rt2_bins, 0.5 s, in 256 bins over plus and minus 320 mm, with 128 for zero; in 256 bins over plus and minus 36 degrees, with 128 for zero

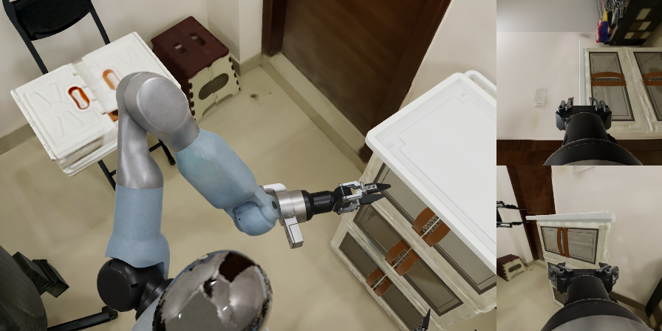R 419 -339 723, 93 24 -28, 25 -97 -1, 104. L 507 -54 868, 78 -63 0, 0 0 -100, 50. Camera -39 -117 1831, 36 31 -88, 65 -76 0

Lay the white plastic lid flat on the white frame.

0 128 128 128 128 128 128 0 128 128 128 128 128 128 131
